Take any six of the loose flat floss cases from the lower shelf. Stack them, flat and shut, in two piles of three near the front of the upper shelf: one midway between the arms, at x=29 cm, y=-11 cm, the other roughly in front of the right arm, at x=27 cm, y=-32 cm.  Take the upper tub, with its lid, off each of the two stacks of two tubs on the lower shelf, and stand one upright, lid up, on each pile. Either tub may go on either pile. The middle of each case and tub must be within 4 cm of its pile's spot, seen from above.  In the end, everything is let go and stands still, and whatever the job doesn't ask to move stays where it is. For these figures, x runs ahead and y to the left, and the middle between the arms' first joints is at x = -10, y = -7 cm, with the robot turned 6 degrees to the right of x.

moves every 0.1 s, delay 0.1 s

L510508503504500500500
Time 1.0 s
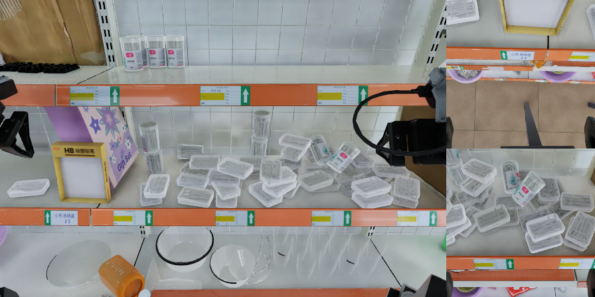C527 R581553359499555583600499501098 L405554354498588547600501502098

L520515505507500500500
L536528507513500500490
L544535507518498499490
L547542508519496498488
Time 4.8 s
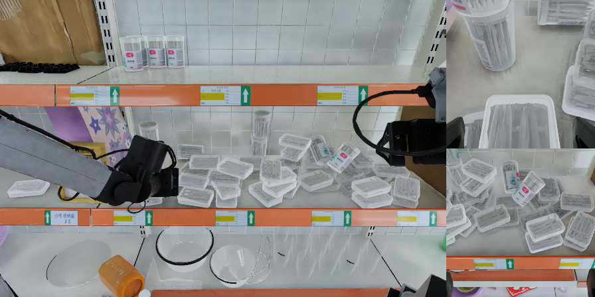C527 R581553359499555583600499501098 L457600402496548588600502504080

hold
hold
L500501500500500500464
L500500500500500500464
L500500500500500500484
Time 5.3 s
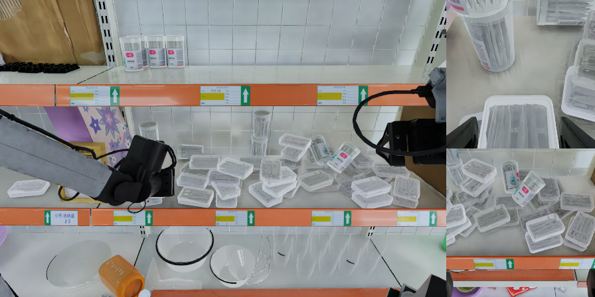C527 R581553359499555583600499501098 L457600403496548588600502503056

L500501500500500500492
L500501500500500500492
L500501499500500500492
L500496498
L500491498
L500485497
L500479496
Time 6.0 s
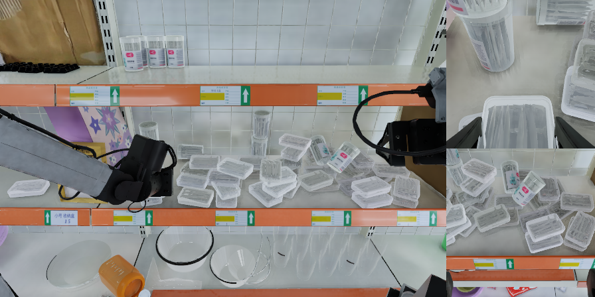C527 R581553359499555583600499501098 L457600403496549587600502503052

L500479496
L502480498503500498490
L502485499503500498490
L502488499503500498490
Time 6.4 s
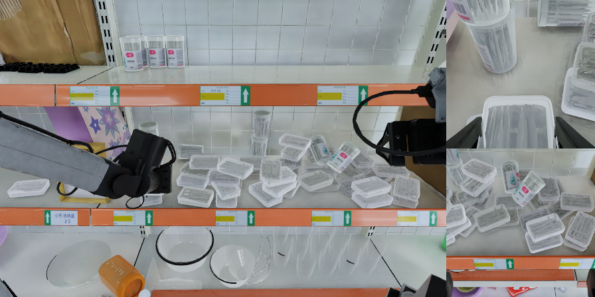C527 R581553359499555583600499501098 L457597402496550586600503503052

L502488498503500498490
L502489498502500498490
L501490499
L500494500
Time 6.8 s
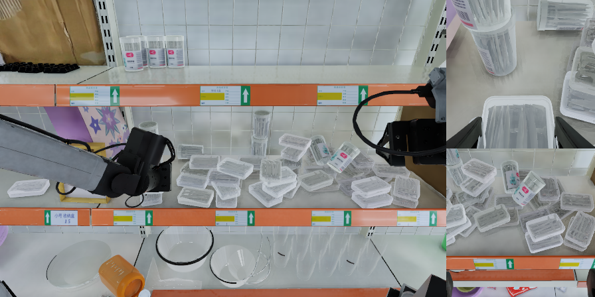C527 R581553359499555583600499501098 L457595402496549587600502503052

L501497500
hold
hold
L502492487501500500490
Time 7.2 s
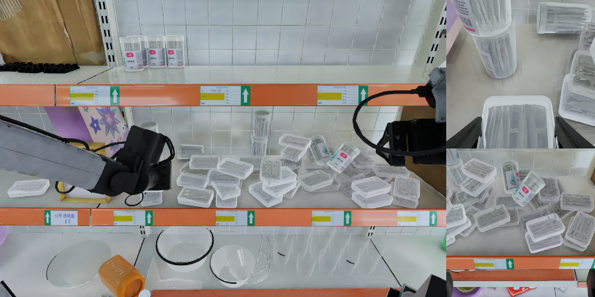C527 R581553359499555583600499501098 L457595402496549587600502503052

L504486474
L509476453504502500490
L511475439504502500490
L511474434504504501490
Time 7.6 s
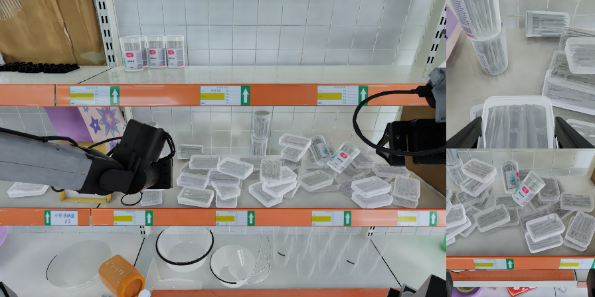C527 R581553359499555583600499501098 L461586392501546589600501499052

L509472437503505501490
L509463446502507501490
L513450455502509499490
L518432466503510497490
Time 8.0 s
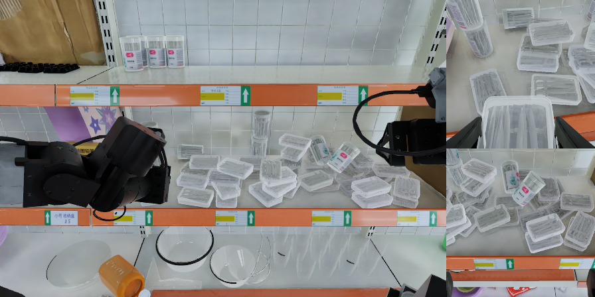C527 R581553359499555583600499501098 L466575369511547588599504485053

L518428471501512497490
L519427480500513498490
L521429485499514499490
L527432495499515501490
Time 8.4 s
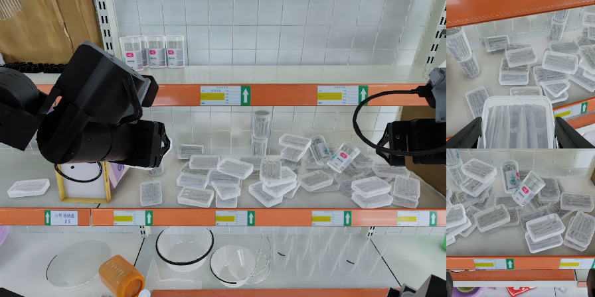C527 R581553359499555583600499501098 L470547359525544586596500472053

L530436501499516503490
L532444516500514504490
L531451529501513505490
L532471548500512506490
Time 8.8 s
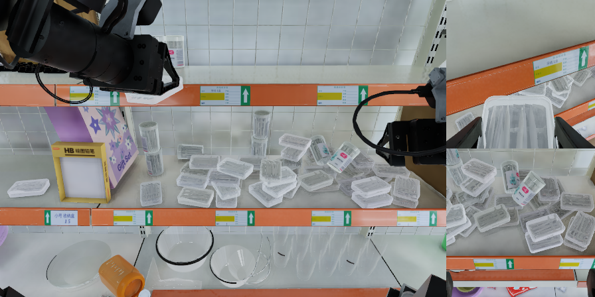C527 R581553359499555583600499501098 L477521360537542583592496461052

L534487559499512507490
L535508569497512508490
L537519573496513508490
L536528575495514507490
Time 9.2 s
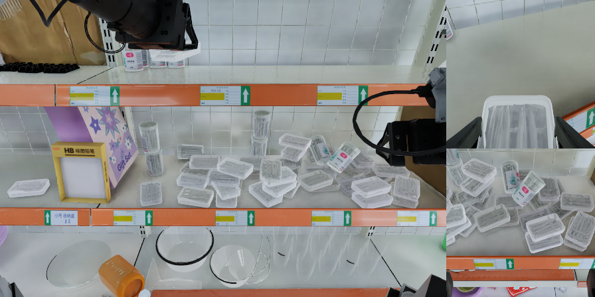C527 R581553359499555583600499501098 L483512381539542582591498458052

L535531574496515505490
L532534560497514504490
L528535547497512503490
L520531526498510503490
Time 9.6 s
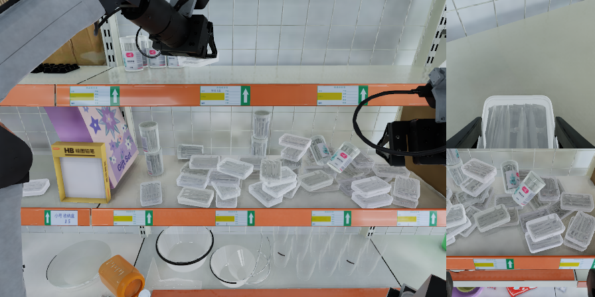C527 R581553359499555583600499501098 L491521404543547577587500451053

L512525514499507502490
L507526506498505502490
L503529503497503503490
L500522501498502502490
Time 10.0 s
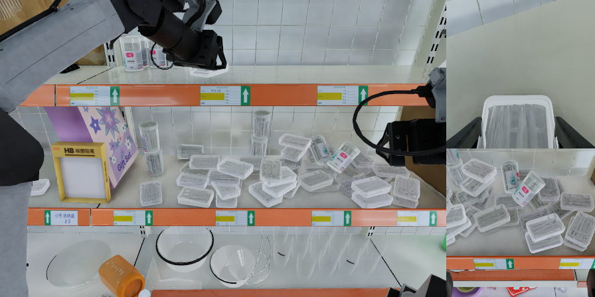C527 R581553359499555583600499501098 L496527409547547575585500447053

L498517500499502502490
L498513500499502502533
L499512501499502502533
L500508501498502502519
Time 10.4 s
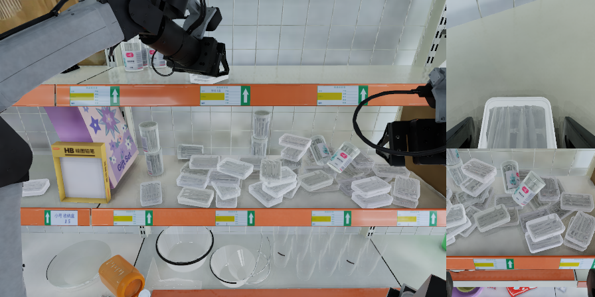C527 R581553359499555583600499501098 L495528408547546575585500447075

L500506502498502503500
L500501502499502502500
L501494503501502500500
L501494503501502501500
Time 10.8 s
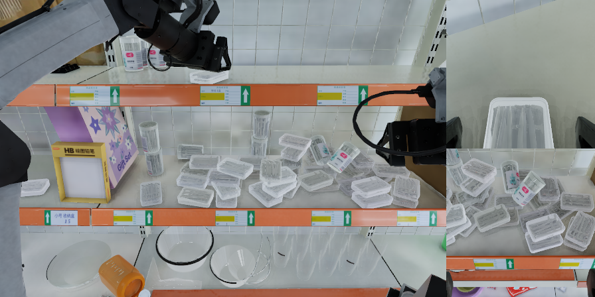C527 R581553359499555583600499501098 L494525407547545576585500447084

L501493503501502501500
L503499505
L505511508499502502500
L507521510497502504500
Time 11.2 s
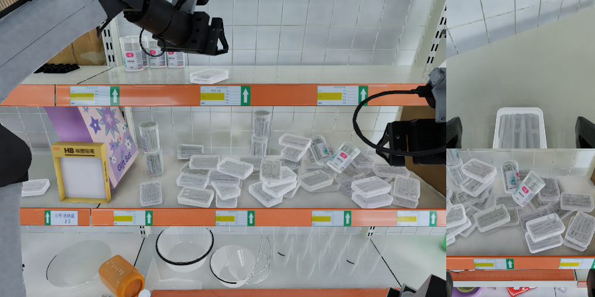C527 R581553359499555583600499501098 L493517405549540578585499447084

L507523510496502504500
L507523510496502504500
L507523510496502504500
L506521509496502504500
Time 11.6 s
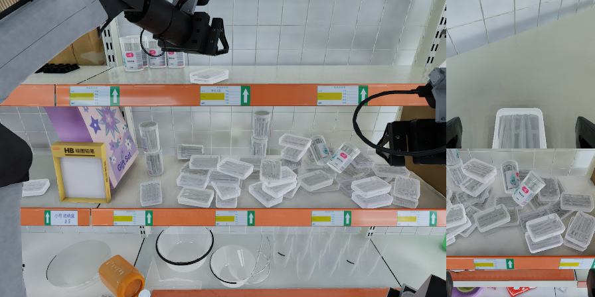C527 R581553359499555583600499501098 L493517406549540577584500446085

L504516507497501503500
L501510503
L500505500
hold
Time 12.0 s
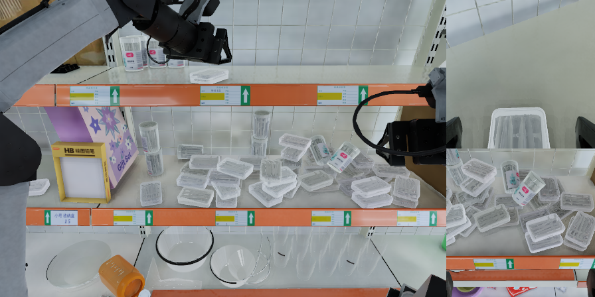C527 R581553359499555583600499501098 L495522408549544575584501445085

L499498499
L499499500
L499498500
L499498499
L499498499
L499498499
L499498499
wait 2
L492492489
L486486478
L480480460502499499500
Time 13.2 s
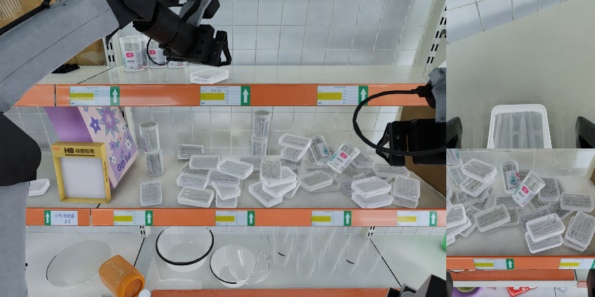C527 R581553359499555583600499501098 L494523407548546575584501445085

L477473446504497497500
L485477431507494495505
L495484423509491494505
L500501425508489494506
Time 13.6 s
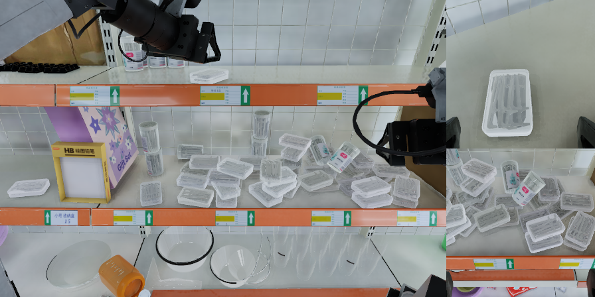C527 R581553359499555583600499501098 L489518388550542576583502445088

L498514433507486495500
L496535448506484496505
L495548460506484496500
L494562477504485498500
